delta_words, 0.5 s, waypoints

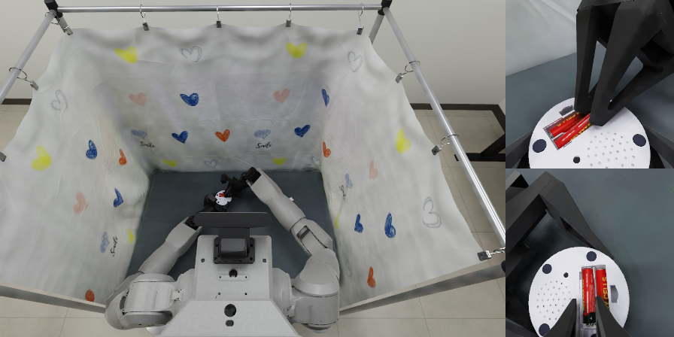R -118 1335 644, -69 71 -14, 4 23 97, 15. L -135 1354 628, 61 25 75, 78 -2 -62, 85. Camera 1385, 1 86 52, 100 -2 0

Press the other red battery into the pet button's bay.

R left 2 up 5 tipaway 0 close 15 L tipnear 1 close 40
